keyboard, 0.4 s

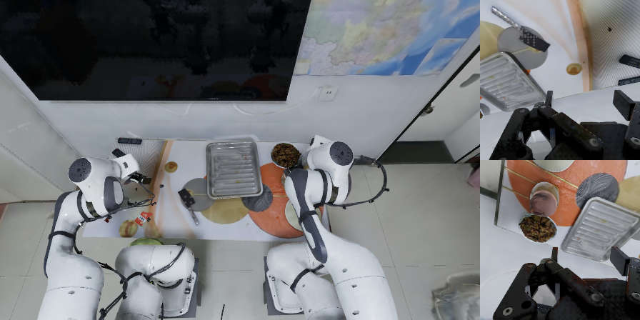R 240 873 509, -13 91 39, -90 6 -43, 74. L -389 916 485, 9 90 42, -95 -4 30, 82. Camera 1797, 2 85 53, 100 -2 0

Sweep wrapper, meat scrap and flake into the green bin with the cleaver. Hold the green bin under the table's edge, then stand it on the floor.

R> a28 f18 s6 k3 q12 l2 x10 L> a32 f34 s10 k2 e8 j2
